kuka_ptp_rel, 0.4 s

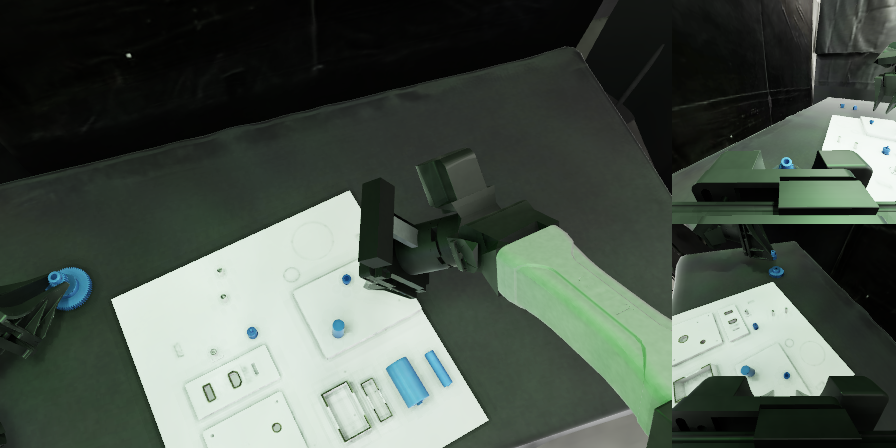R joints 6 102 71 -30 -39 -52, 389 -128 73, 30 67 -68, 92 -38 3, 32. L joints 22 132 68 65 72 1, 511 279 63, 64 -77 0, -77 -64 -2, 19. Camera 166 9 772, 40 -15 -90, -32 -95 1

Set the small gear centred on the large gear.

R: PTP_REL {A1 -0.07, A2 0.13, A3 0.24, A4 -0.31, A5 -0.23, A6 -0.20}
R: GRIP(31.9)
L: PTP_REL {A1 0.44, A2 3.41, A3 2.82, A4 0.88, A5 0.29, A6 -0.64}
L: GRIP(15.4)
